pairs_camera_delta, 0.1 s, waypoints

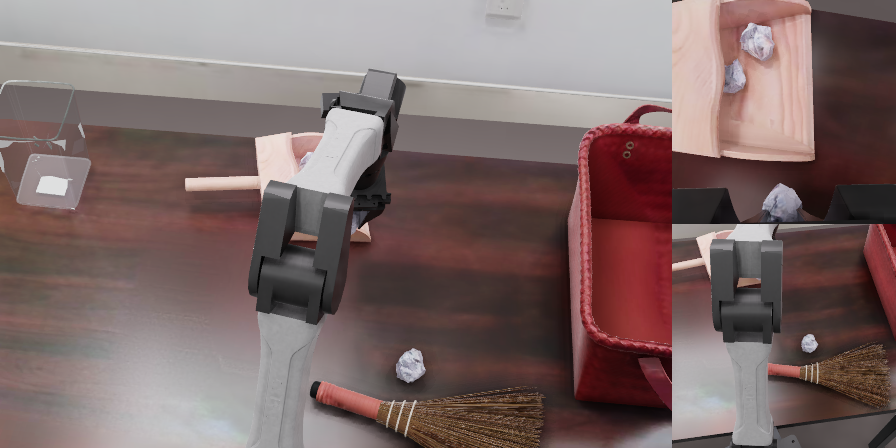R 20 -2 1481, -13 32 94, 99 -2 14, 22. Camera 1196, 0 -66 -75

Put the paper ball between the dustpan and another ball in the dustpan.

position x=-20 y=-61 z=+67 rotation rx=+9.4 ry=-13.1 rz=-8.6 grip=-3
